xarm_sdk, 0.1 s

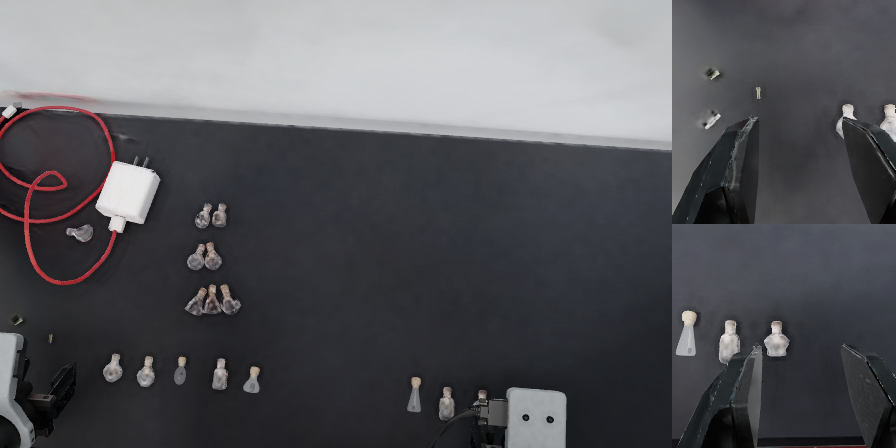R 157 -177 59, 59 -1 -81, 2 -100 2, 44. L 161 286 68, 62 1 -79, 3 -100 1, 45. Camera 135 -12 763, 28 3 -96, 10 -100 0
right.set_servo_cartesian([157.1, -177.4, 58.7, 178.2, -36.2, 2.4])
right.set_gripper_position(465)
left.set_servo_cartesian([161.2, 285.7, 67.9, 179.3, -38.0, 2.1])
left.set_gripper_position(477)

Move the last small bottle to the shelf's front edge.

right.set_servo_cartesian([166.5, -207.3, 66.5, 179.6, -37.7, 0.7])
right.set_gripper_position(475)
left.set_servo_cartesian([161.2, 285.6, 67.9, 179.3, -38.1, 2.1])
left.set_gripper_position(483)
